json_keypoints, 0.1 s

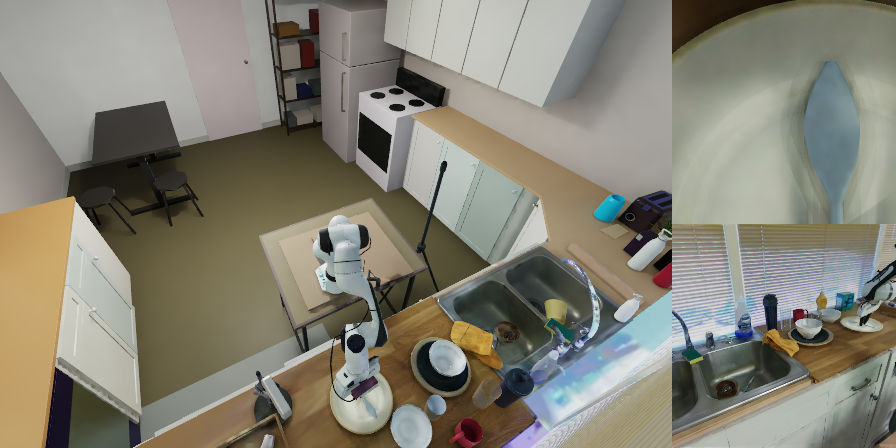R 615 -222 26, 21 -3 -98, 11 -99 5, 41. Camera 973 -524 1436, -64 34 -69, 47 88 0
{"arm": {"points": [589.7, -219.4, 143.1, 611.5, -192.1, 24.3, 618.2, -252.8, 27.3]}}

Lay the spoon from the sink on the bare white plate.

{"arm": {"points": [588.3, -219.0, 152.8, 609.8, -191.6, 33.9, 616.8, -253.2, 37.1]}}
